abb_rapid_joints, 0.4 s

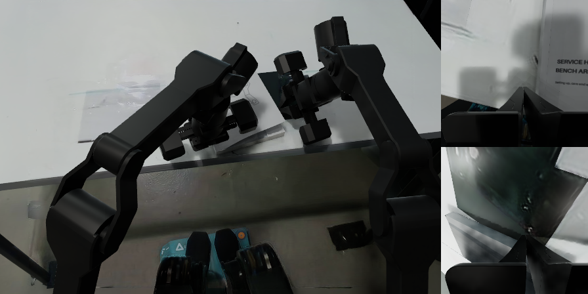R joints 12 136 131 -60 -20 75, 534 -77 21, 32 43 -85, -76 -41 -50, 0. L joints -26 123 114 -71 -12 -54, 423 81 19, 25 11 -96, 49 -87 2, 0. Camera -13 18 622, 58 4 -81, 9 -100 2
T_ROB_R: MoveAbsJ [11.7,136.1,131.0,-59.6,-20.5,74.6], vmax, fine, tool0;
T_ROB_R: g_MoveTo 0.0;
T_ROB_L: MoveAbsJ [-26.3,122.8,114.1,-71.5,-12.0,-54.5], vmax, fine, tool0;
T_ROB_L: g_MoveTo 0.0;

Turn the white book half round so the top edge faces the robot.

T_ROB_R: MoveAbsJ [11.1,132.1,126.0,-61.0,-19.1,67.0], vmax, fine, tool0;
T_ROB_L: MoveAbsJ [-24.2,121.6,113.9,-68.0,-11.6,-47.7], vmax, fine, tool0;
